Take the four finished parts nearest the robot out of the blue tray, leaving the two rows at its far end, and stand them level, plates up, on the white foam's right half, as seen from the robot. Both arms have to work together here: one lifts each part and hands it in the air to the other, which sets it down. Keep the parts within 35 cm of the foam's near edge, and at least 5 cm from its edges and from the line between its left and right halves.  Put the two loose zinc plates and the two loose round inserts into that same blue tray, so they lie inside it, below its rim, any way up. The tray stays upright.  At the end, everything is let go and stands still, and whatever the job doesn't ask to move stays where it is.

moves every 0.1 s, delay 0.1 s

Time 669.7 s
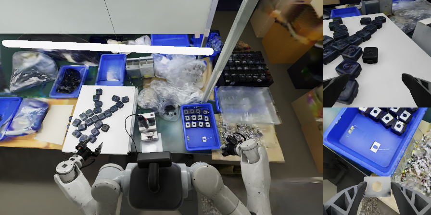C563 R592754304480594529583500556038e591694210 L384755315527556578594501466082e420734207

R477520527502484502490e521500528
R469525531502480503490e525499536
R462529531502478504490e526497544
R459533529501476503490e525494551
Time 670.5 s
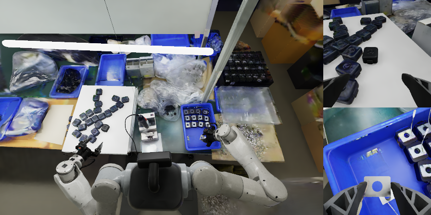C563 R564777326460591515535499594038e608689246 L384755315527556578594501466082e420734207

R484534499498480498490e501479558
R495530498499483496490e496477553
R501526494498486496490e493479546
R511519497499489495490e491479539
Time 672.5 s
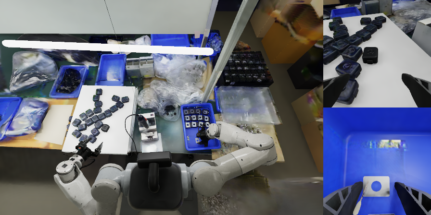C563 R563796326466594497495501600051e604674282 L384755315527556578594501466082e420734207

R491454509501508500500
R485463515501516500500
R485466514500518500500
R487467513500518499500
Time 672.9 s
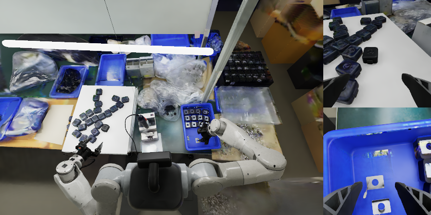C563 R561780328467594501511503599051e609675268 L384755315527556578594501466082e420734207

R490468511499517497500
R489470509498517498500
R489469511499517499482
R489468512499517498482
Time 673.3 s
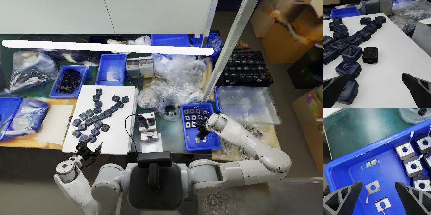C563 R556767332471595507538505592047e608669267 L384755315527556578594501466082e420734207

R493481507500509499491
R495494503
hold
hold
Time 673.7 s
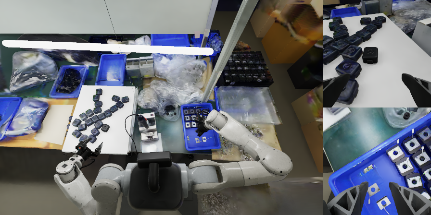C563 R554761335473596510549504587034e608669267 L384755315527556578594501466082e420734207

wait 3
R499500500e500501500
R498501505502503502500e501505498
R496502512503507506500e502510496
R494501519504510509500e502516496
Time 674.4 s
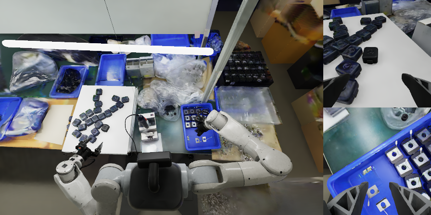C563 R554761336471595512551504586034e609671266 L384755315527556578594501466082e420734207

R494502527506514510500e502521496
R492503532507516513500e502526497
R490504535506518514500e500530499
R489505540505520515500e498534503
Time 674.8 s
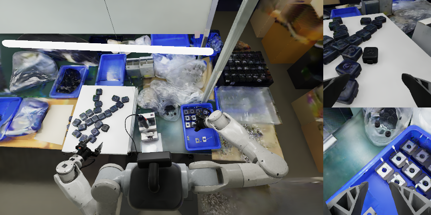C563 R550762347460587527567508574034e609681265 L384755315527556578594501466082e420734207

R485506542505520516500e496536507
R483509542503522516500e493537512
R478512541500521515500e489536518
R474514540498520513500e486535525
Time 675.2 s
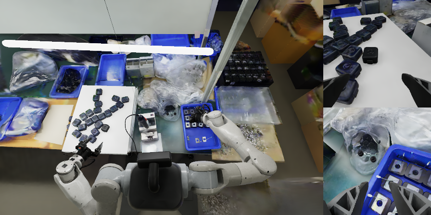C563 R543766365453575546584522550034e607695269 L384755315527556578594501466082e420734207

R469516538496519512500e482531530
R463518533494517509500e478527535
R459519528491514506500e475521540
R456518522490512503500e472514543
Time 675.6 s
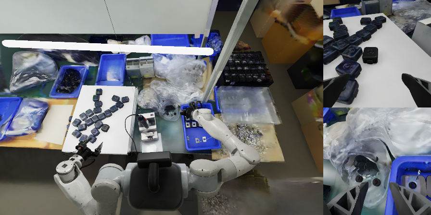C563 R529774379455572553589539524034e599708282 L384755315527556578594501466082e420734207

R458517518489510499500e470507544
R459515511489508495500e468501544
R466511507490506492500e467494542
R472508503490505490500e468488539
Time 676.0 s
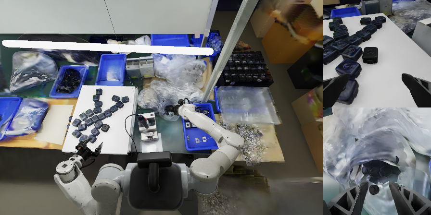C563 R511781384465582545592538503034e586711299 L384755315527556578594501466082e420734207

R480505502491505487500e468484536
R487500501493503486500e469482531
R494497501494503486500e472480526
R500495501496504486500e475480522
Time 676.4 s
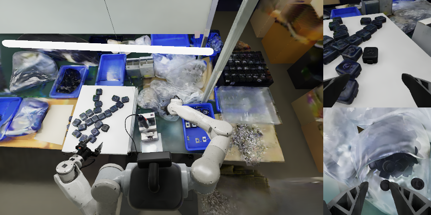C563 R503784383483592535598520493034e573705313 L384755315527556578594501466082e420734207

R502492502497503487500e478482517
R504492502498502489500e482484513
R505493502499502492500e488488509
R504496502500502495500e493493505
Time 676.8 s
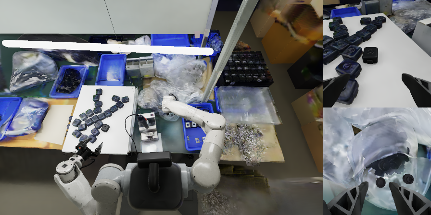C563 R504781383501595531599503489034e565698320 L384755315527556578594501466082e420734207

R502498502e497497502
hold
hold
hold
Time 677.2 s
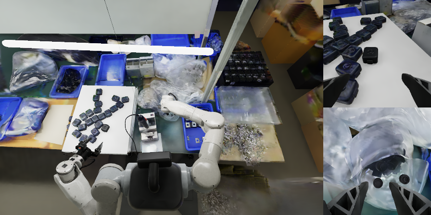C563 R504780383504595531599500488034e563697321 L384755315527556578594501466082e420734207

hold
R501506500497500500500
R501512499494500501500
R501515498494500501500
R501514499495500501500
R500514498494500501500
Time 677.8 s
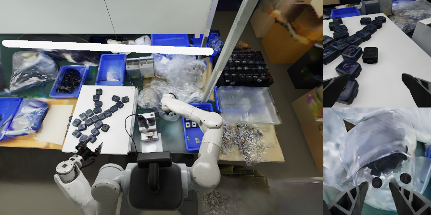C563 R505784383503597524599500488034e561698322 L384755315527556578594501466082e420734207

R501515498493500500500
R501515498494500501500
R501514498495501501500
R501515498497500500500
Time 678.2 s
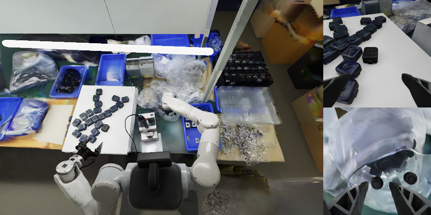C563 R505790383502599516599500488034e557700322 L384755315527556578594501466082e420734207

R499515499
R500516499
R500515499
R500509498499500500476
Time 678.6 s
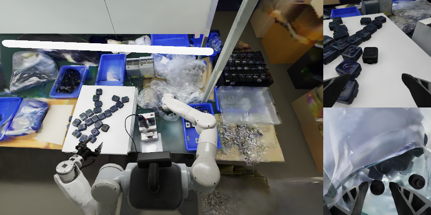C563 R505796383502599514599500488034e555703322 L384755315527556578594501466082e420734207

R500503499499500500476
R500501499500500500488
R500501499500500500490
R500477499500500500490
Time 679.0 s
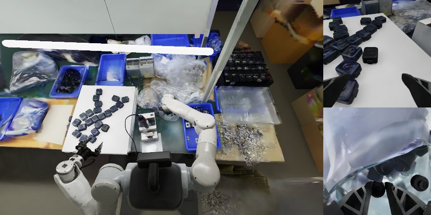C563 R505797382502599514599500488021e555703322 L384755315527556578594501466082e420734207

R500453499500500500490
R513450492501496501490
R529462479501491501490
R538469471500490500490
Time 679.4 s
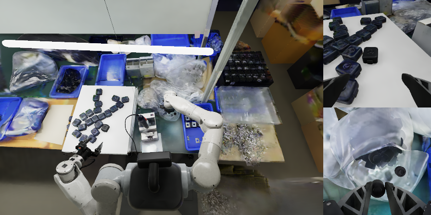C563 R510782379501599514600500491021e564696321 L384755315527556578594501466082e420734207

R536469470500490500490
R536469471500490500490
R536468471500490501490
R520481483501494501490
